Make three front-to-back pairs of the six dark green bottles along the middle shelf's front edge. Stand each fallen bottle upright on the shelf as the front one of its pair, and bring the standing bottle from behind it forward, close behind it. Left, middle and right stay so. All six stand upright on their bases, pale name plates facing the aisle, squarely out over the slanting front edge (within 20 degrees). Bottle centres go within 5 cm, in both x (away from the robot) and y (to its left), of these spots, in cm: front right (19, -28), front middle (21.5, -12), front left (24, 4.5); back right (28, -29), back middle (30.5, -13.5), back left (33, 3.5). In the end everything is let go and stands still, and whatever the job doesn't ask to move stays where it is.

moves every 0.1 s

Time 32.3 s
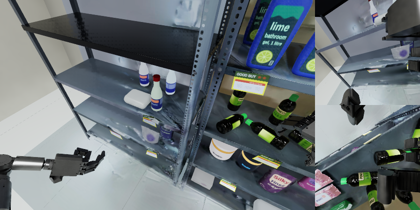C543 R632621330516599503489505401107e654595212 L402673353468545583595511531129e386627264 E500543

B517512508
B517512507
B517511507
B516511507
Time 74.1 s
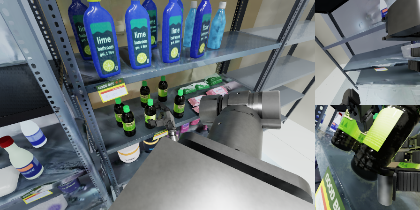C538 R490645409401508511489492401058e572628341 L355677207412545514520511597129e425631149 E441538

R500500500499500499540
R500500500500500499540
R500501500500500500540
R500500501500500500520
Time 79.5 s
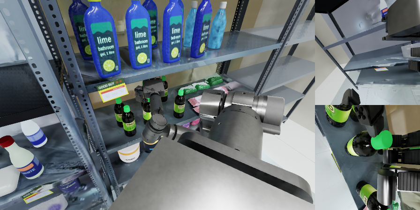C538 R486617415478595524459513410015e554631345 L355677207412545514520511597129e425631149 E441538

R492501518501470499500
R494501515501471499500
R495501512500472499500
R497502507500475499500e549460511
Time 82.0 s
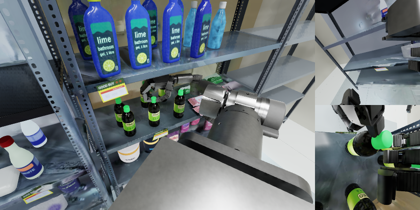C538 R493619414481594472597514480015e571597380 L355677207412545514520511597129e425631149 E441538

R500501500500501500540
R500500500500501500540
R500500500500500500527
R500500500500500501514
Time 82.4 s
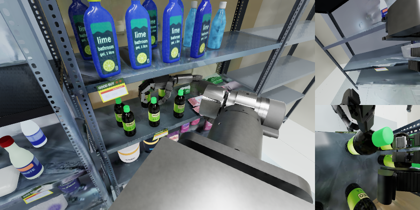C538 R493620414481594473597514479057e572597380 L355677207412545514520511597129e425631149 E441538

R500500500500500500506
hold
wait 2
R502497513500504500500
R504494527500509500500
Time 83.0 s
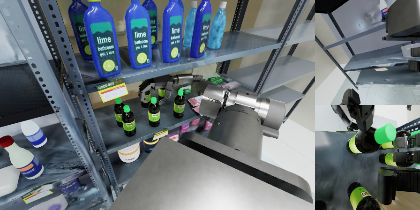C538 R494620417480594473596513475060e572596381 L355677207412545514520511597129e425631149 E441538

R510491542501515498500
R515488553501520497500
R516489557502522498505
R515492557503522498505
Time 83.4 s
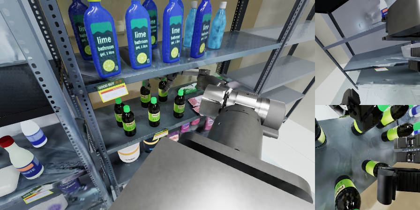C538 R499614440476595483585512448063e573592382 L355677207412545514520511597129e425631149 E441538

R513494557503522498500
R512495558503522498500
R511495558502522498500e500491505
R510494558502522499500e498491506
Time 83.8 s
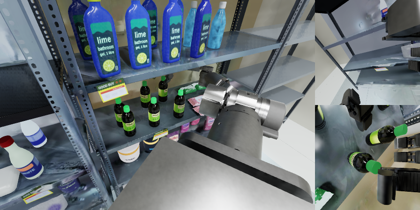C538 R505612466475597495562512423064e573590384 L355677207412545514520511597129e425631149 E441538

R507495545502518500500
R504496533501513500500
R502498517500506500500
R500499504
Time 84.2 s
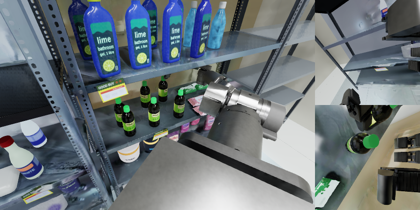C538 R507611478475597501550513414064e571588385 L355677207412545514520511597129e425631149 E441538

hold
hold
R500512500
R500523500
R500519500
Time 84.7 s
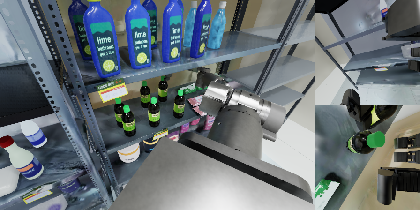C538 R507617478475597500550513414064e569589385 L355677207412545514520511597129e425631149 E441538

R499513501
R499506501500500500460
R500500500500500500460
R500500500500500500496
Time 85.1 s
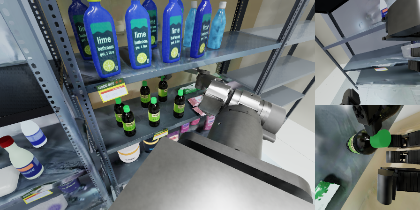C538 R506619478475597500550513414022e567589386 L355677207412545514520511597129e425631149 E441538

R500501500500500500489
hold
hold
hold
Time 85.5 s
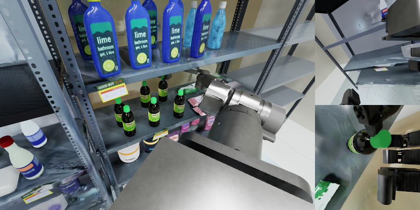C538 R506619478475597501550513414016e568590385 L355677207412545514520511597129e425631149 E441538

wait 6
R501495499
R501490499500501500500
R505492493500507500500
R509495488501512500500
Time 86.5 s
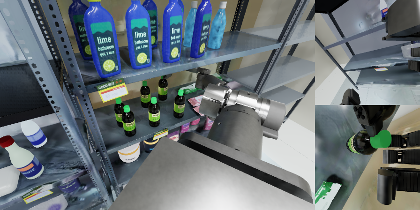C538 R507615476475597502544514411016e574595380 L355677207412545514520511597129e425631149 E441538

R514501483501515499500
R515503478500517499500
R517503475500519499500
R518503474500520499500
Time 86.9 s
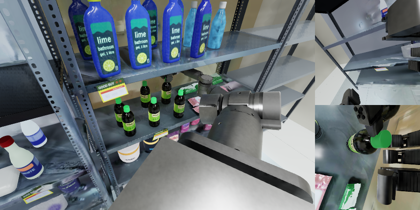C538 R513616466476597508518513403016e587606363 L355677207412545514520511597129e425631149 E441538

R517503474500519499500
R517503475500518499500
R513504478500514499500
R510505483500510499500
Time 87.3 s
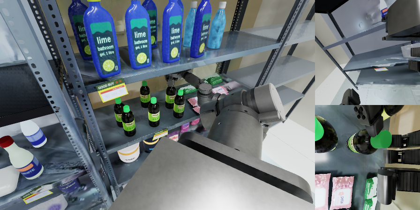C538 R519617457480597513497513401016e598604354 L355677207412545514520511597129e425631149 E441538

R505506492500505500500
R502508499
R500506500
R500505500
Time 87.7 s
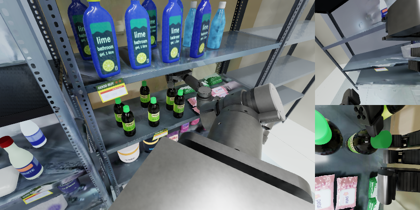C538 R521619455481597515492513401015e598605352 L355677207412545514520511597129e425631149 E441538

R500503500
hold
hold
hold
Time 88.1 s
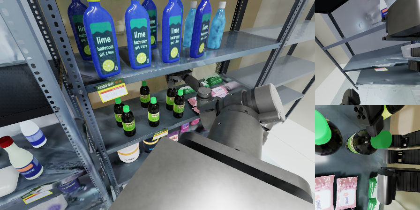C538 R521619455480597515492513401015e598606351 L355677207412545514520511597129e425631149 E441538

R500500500500500500540
R500500500500500500540
R500500500500501500527
R500501500500500500514
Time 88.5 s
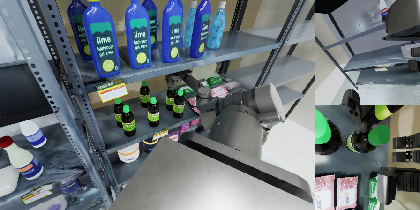C538 R521619455480597515491513401055e598606351 L355677207412545514520511597129e425631149 E441538

R501501500500500500506
R500500500
hold
hold
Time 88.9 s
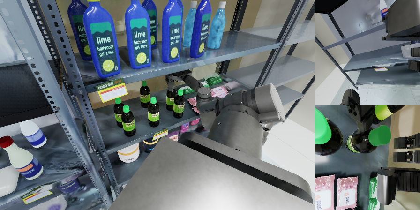C538 R521620455480597515492513401060e598606351 L355677207412545514520511597129e425631149 E441538

R492498500499503500500
R485496501498505500500
R476494502498508501500
R468492502498511501500
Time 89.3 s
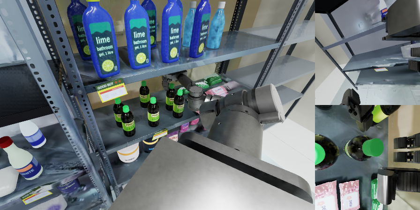C538 R513618455481597514481510402060e593602362 L355677207412545514520511597129e425631149 E441538

R464491502498512500505
R463491503499513500505e459481549
R464491504500513500500e453480546
R466491505502512499500
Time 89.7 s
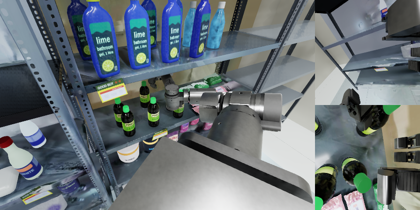C538 R497615456485598516464510407064e575597380 L355677207412545514520511597129e425631149 E441538

R464489506503513500500
R461487508503514500500
R467488507502512501500
R472489504502509502500
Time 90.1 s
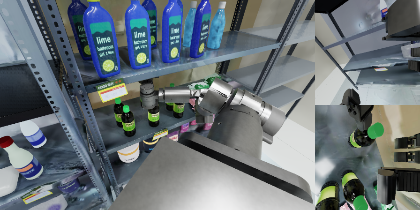C538 R483612459488597521449513415064e551597386 L355677207412545514520511597129e425631149 E441538

R485494502501505500500
R496498500e494495503
Re501496503
hold
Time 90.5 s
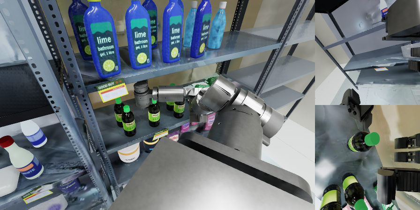C538 R480610459489597523445513418064e544597386 L355677207412545514520511597129e425631149 E441538

hold
hold
R498513502
R495526504
R495523502
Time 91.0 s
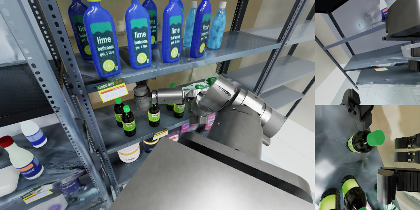C538 R479616461489597523444513418065e543598385 L355677207412545514520511597129e425631149 E441538

R496515501
R498507501500500500460
R500502500500500500460
R500500500500500500496
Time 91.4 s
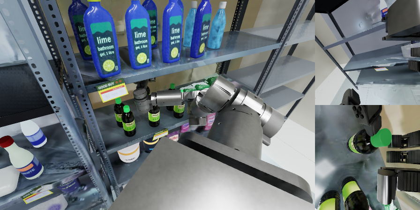C538 R478619461490597523444513418022e542599384 L355677207412545514520511597129e425631149 E441538

R500500500500500500488
hold
hold
hold
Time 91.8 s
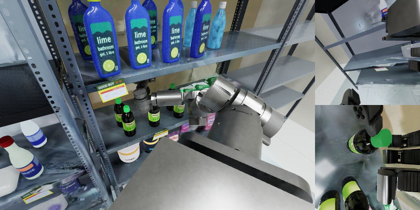C538 R478619461490597523444513418016e543599384 L355677207412545514520511597129e425631149 E441538

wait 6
R500495499500499500500
R500490499
R501492486500487500500
R501496473500476500500
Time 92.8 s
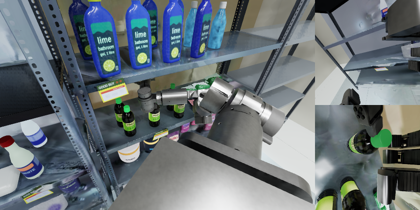C538 R477616458487597522452513413016e548598385 L355677207412545514520511597129e425631149 E441538

R505499468500474499500
R506502467500473499500
R505502469501475499500
R505504470501478498500e545472491
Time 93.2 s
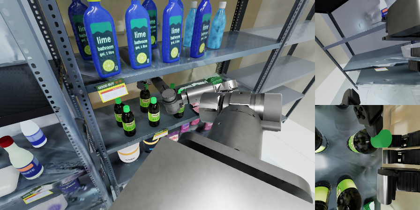C538 R480616443478597514493513401015e577587385 L355677207412545514520511597129e425631149 E441538

R505506473500481498500e538490483
R504507475500483498500
R504509487500491499500
R502509497
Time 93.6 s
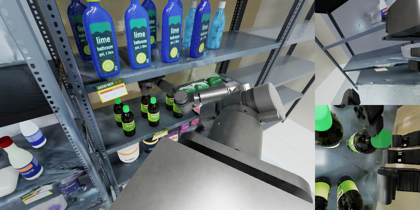C538 R481619435477597509512512401015e589586378 L355677207412545514520511597129e425631149 E441538

R500506500
R500505500
R500503500
hold
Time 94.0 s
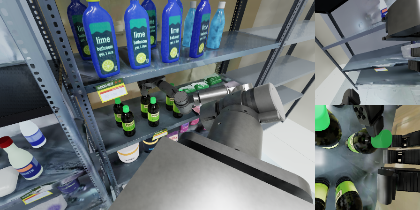C538 R480619435476597510512513402015e588587378 L355677207412545514520511597129e425631149 E441538

hold
hold
R501500501500500500540
R501500501500500500540
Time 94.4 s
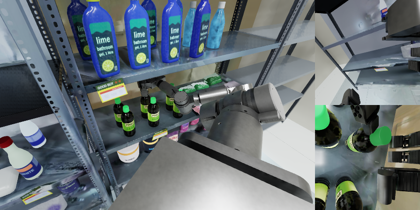C538 R480619435476597510512513402040e589587378 L355677207412545514520511597129e425631149 E441538

R500500500500500500527
R500500500500500500514
R500500500500500500506
hold
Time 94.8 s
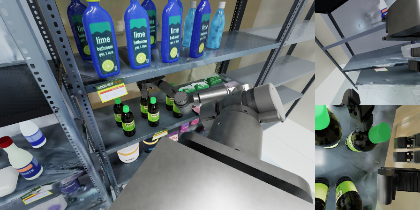C538 R481619435476597510512513402060e589587378 L355677207412545514520511597129e425631149 E441538

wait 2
R501491498
R503481497
R517477490499498504500
R530475484498496507500
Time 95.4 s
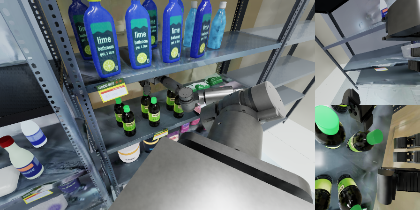C538 R485611432472596509514513402060e595589370 L355677207412545514520511597129e425631149 E441538

R542485478497496508500
R548494474496496510500
R549498471497497509500
R548500470499498507500
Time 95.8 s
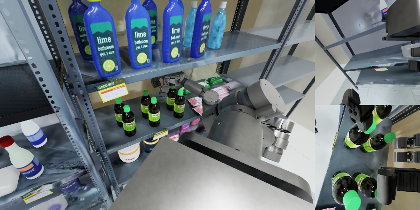C538 R505608420460592502518510402060e605603338 L355677207412545514521511597129e425631149 E441538

R546503467499500506500
R544505465499502506500
R542506463498503506500e448526424
R540505461498502506500
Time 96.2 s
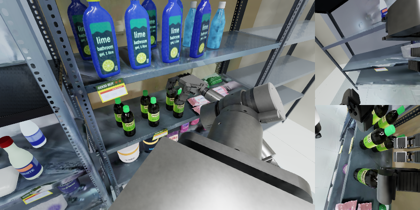C538 R522609407453588502516510402060e590619305 L355677207412545514520511597129e425631149 E441538

R531505470499501505500
R522503478499501504500
R511501489
R502501497
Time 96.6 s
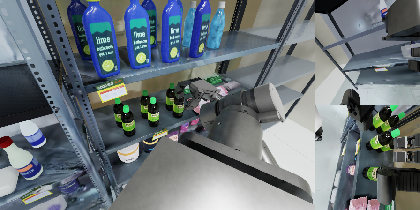C538 R532609397449586503514511402060e581618291 L355677207412545514520511597129e425631149 E441538

hold
hold
hold
hold
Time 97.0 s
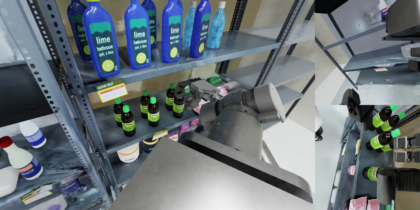C538 R532610397449586503514511402060e581618291 L355677207412545514520511597129e425631149 E441538

hold
hold
hold
hold
